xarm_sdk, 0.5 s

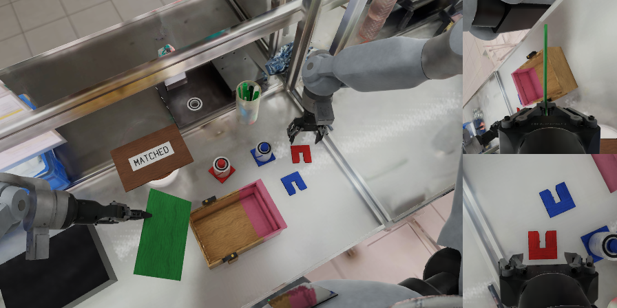R 440 -309 56, -14 5 -99, 38 92 -1, 74. L 370 186 233, -20 -68 -71, 34 63 -70, 4. Camera 129 85 988, 37 -17 -91, -42 -91 0
right.set_servo_cartesian([440.5, -309.2, 56.4, -179.7, -8.3, 157.5])
right.set_gripper_position(614)
left.set_servo_cartesian([369.6, 186.0, 233.1, -135.3, 6.4, 157.5])
left.set_gripper_position(32)

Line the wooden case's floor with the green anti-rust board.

right.set_servo_cartesian([440.5, -309.2, 56.3, -179.6, -8.3, 157.4])
right.set_gripper_position(618)
left.set_servo_cartesian([352.3, 64.6, 211.9, -135.8, 6.8, 124.0])
left.set_gripper_position(0)
